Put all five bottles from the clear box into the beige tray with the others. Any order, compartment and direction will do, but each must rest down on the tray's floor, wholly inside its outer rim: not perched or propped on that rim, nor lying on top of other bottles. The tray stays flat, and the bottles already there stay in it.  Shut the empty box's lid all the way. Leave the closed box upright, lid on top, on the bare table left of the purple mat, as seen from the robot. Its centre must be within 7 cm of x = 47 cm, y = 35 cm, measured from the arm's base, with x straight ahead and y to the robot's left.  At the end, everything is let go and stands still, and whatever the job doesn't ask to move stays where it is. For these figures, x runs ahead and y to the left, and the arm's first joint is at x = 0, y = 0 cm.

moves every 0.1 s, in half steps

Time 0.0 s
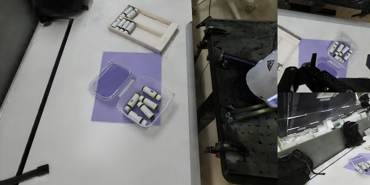C563 R529567363513597478501478402088e629480333

R498508493500504500460
R495516488503506500460
R487538469506516499460
R478556451508524499460
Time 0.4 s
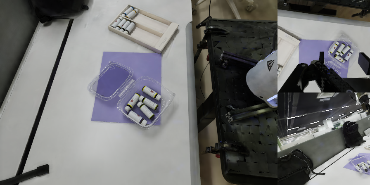C563 R528568362513597479500479402065e629480333

R469584425511536499462
R463606407514544499472
R460624392516552500482
R458634385518556500491
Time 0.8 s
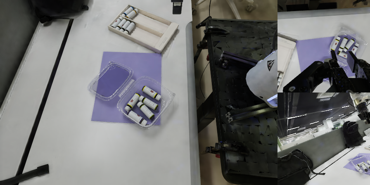C563 R522584348510598484479487403027e626480331

R459638383517558501500
R459638383517560501500
R458638385516560503500
R455638385516560503500
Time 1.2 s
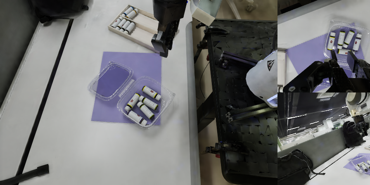C563 R516604331505600492453496412027e615479329

R453638387513560503500
R454640389510558503500
R456638402507552504500
R459638417507544504500
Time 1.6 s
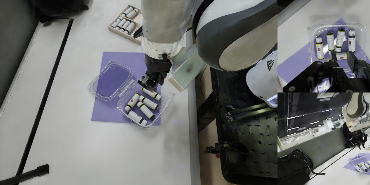C563 R511624315501600498431499428027e597480326

R464624447506530502500
R465612466504518501500
R470586486503508500500
R475566495
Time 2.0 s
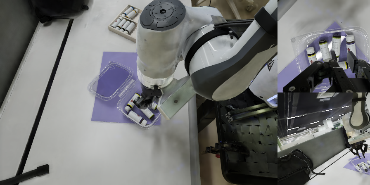C563 R509640310500600500425500433027e579485326

R479544501
R482530500502500501500
R484518500
R487510500
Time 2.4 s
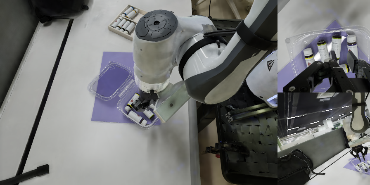C563 R507644310501600500426500433027e573488326

R490506500
R490502500
R491502498
R493500499
R493500499
R492500501
R492500501
R492502501
R493502499
R493502499
R493500499
R493500499
R493500499
R492510501
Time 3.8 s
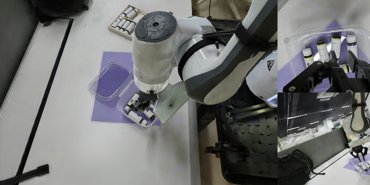C563 R507645310500600500426500433027e572488326

R492520501
R493546499
R494568501
R493582499
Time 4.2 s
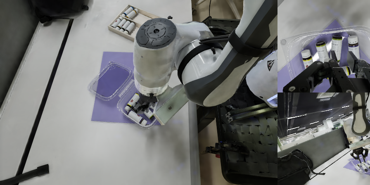C563 R507650310500600500426500433027e568491325

R493588499
R490576500
R490564500
R488544498
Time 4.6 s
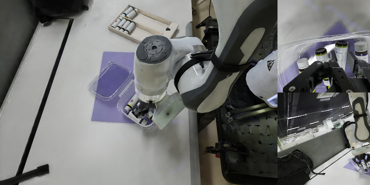C563 R507660310500600500426500433027e559497324

R490530500
R490518500
R493512499
R494508501
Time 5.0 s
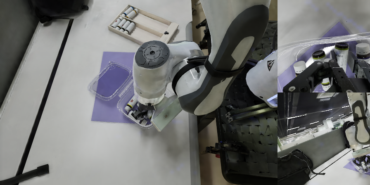C563 R507663310500600500426500433027e556500323

R494504501
R494502501
R494502501
R496502502
R496502502
R496502502
R497502500
R497502500
hold
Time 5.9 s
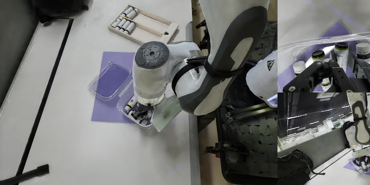C563 R506664310500600500426500433027e556500323

hold
hold
hold
R497500500499500502472
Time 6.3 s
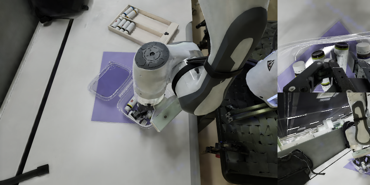C563 R506664310500600501425500433025e556500323

R497500500499500502472
R500500500500500500476
R500500500500500500477
R500490500500500500477
R500478500500500500477
R502446501
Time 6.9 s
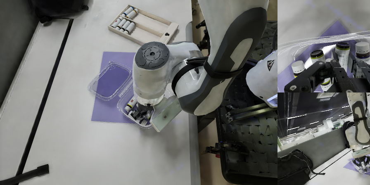C563 R505664310499600500425500433022e557499323

R502412501
R505368509
R514334517
R520344571498508496490
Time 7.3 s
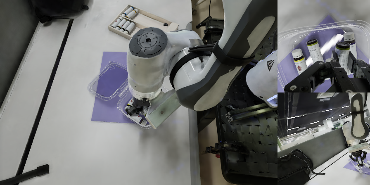C563 R502653310498600501425499434022e564494324

R524368618498514496490
R526416664498518496490
R526456685498520496490
R524484688498522496490
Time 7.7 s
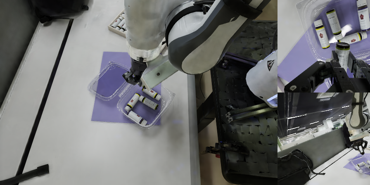C563 R501638333498600502417499444022e577486331

R519498684497522495490
R514500678495522496490
R506504676495522496490
R499506675495522496490
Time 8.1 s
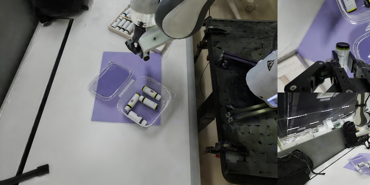C563 R503638362498600503410499456022e577486338

R493508675494522495490
R490512676493520496490
R489514674493520496490
R485526663493518496490
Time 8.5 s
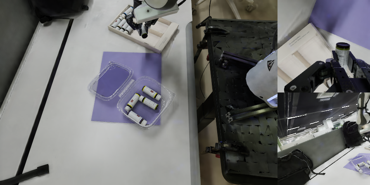C563 R502639390499600504405500468022e572490346

R482536651493516496490
R479558604491508498490
R477576566491500498490
R480576525491496498490
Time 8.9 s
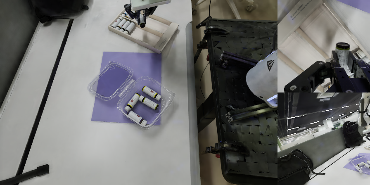C563 R501644407500600504403501474022e565497354

R477566502492492501490
R479546493493492502490
R482530493493494505490
R488516495493494505490
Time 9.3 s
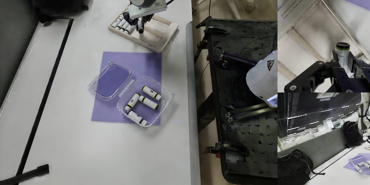C563 R499654407502600503404503473022e559503357

R490508497493496505490
R493502496493496505490
R493500496493496505490
R495500496493496505490
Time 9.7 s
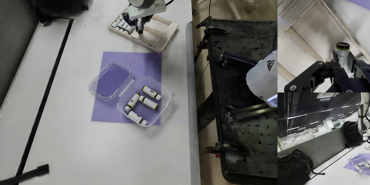C563 R499654407502600503404502472022e558504357

R495500496493496505490
R495500496495498503490
R495500496495498503490
R495500496495498503490
R497500495495498503490
R497498495495498503490
R497498495495498503490
R497498495495498503490
R497498495495498503490
R497498495495498503490
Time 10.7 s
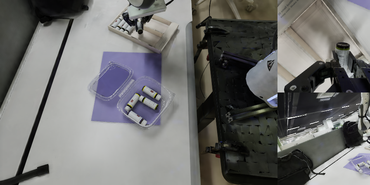C563 R498654407501600502404502472022e558504357

R497506495495496503490
R500514497495496503490
R501530498
R501544498
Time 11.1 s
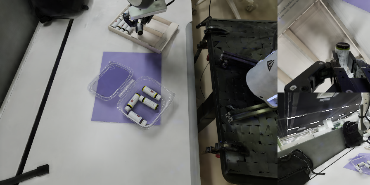C563 R499656406500600500404500471022e558505359

R500548500
R497546500
R496534502
R496524502
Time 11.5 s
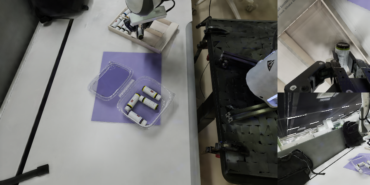C563 R499662406500600500404500471022e556508360

R496514502
R496510502
R496506502500500503514
R496504502499500502510
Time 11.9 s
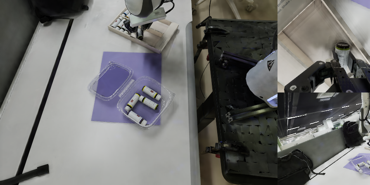C563 R499663406500600500404500471022e555509361

R499502502499500502510
hold
hold
hold
R500504497
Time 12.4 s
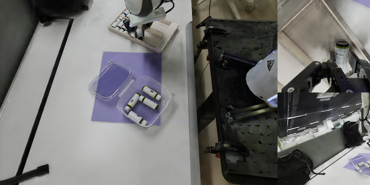C563 R498663407500600500404500471032e555509361

hold
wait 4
R500490500
R499480502
R500450497
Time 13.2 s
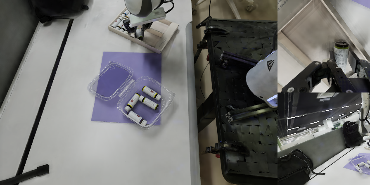C563 R498663406499600500404499471032e555509361

R504422493500498500500
R512400451501490498500
R524388408500482497500
R537400357499472494500
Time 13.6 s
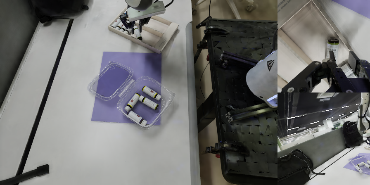C563 R495654402497600500406497466032e559503357

R547416326499466494500
R554432311501464493500
R555442310502464494500
R554448314503464497500
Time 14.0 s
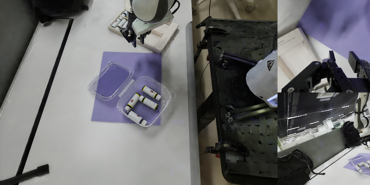C563 R498646376499600498414498449032e566494345

R552448317504466498500
R549450320504466501500
R548450325504468501500
R546452328504468501500
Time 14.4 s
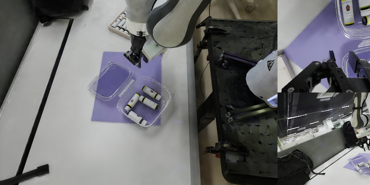C563 R501641348500600498426498433032e573488336

R545454332504468501500
R541468347504470501500
R539482358504470501500
R531512406504476501500
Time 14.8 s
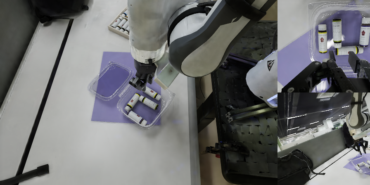C563 R504638326500600498438498422032e579485329

R523538447504482501500
R516546484504490501500
R510550503506494499500
R506542508
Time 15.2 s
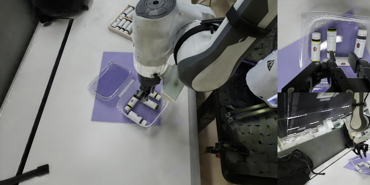C563 R506644319499600498445498416032e575487327

R504530508
R499518507
R498510506
R499506504
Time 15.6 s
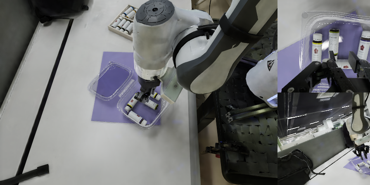C563 R507647320500600499446499416032e572489328

R500504503
R502502504
R502502504
R502500504
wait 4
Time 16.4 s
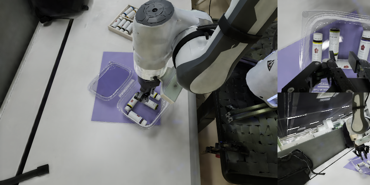C563 R506647320500600499446499416032e571489328

hold
hold
hold
hold
